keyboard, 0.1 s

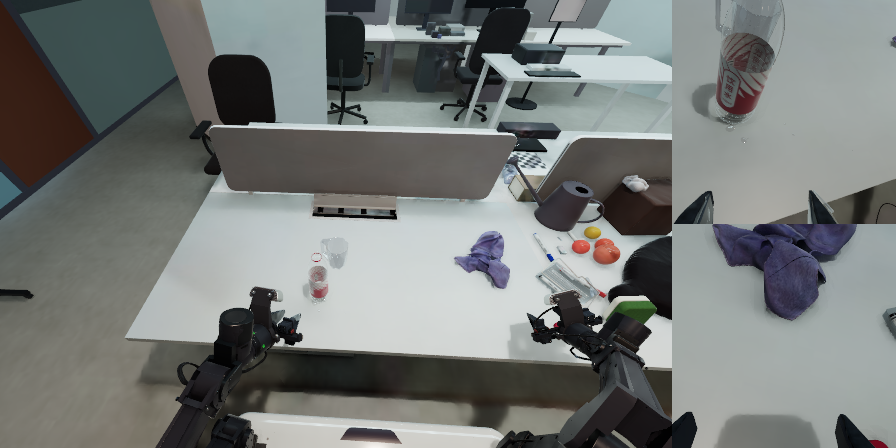R 576 723 355, -3 59 81, 97 -18 17, 69. L -114 650 314, 45 51 73, 89 -31 -34, 46. Camera 851, 0 72 70, 100 0 0

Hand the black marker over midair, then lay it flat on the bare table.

R> d10 f1 w4 k2 q1 l1 x1 L> d5 r3 w1 k1 e1 l1 x1
